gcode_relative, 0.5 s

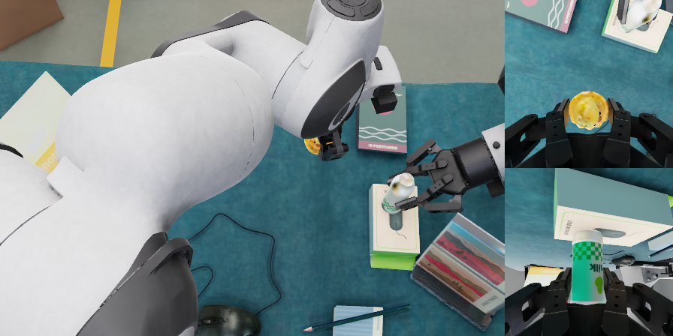R 373 -167 99, -26 84 -47, -96 -29 1, 36. L 412 -15 203, 0 -1 -100, -95 -30 0, 44. Camera -27 67 1017, 42 3 -91, 6 -100 0

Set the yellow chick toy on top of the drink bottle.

T1 G91 G1 X0.3 Y-2.1 Z-2.3 A0.0 B0.0 C0.0 S0.0
T2 G91 G1 X-25.6 Y-66.2 Z3.4 A0.3 B0.4 C-0.8 S4.6
